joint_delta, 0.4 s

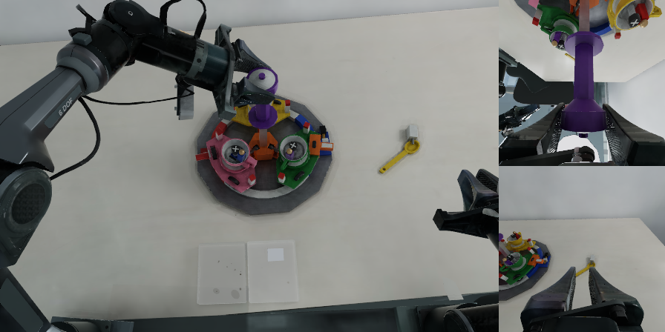R joints 5 17 -17 -9 31 10, 189 -305 222, 91 1 -42, 0 -100 -2, 18. L joints -14 115 -91 -62 63 -87, 370 -19 230, 2 -82 -57, 100 2 0, 50. Camera 2 0 695, 43 2 -90, -4 -100 -4

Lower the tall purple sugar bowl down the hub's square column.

R500500500500500500499 L502497489495512486458
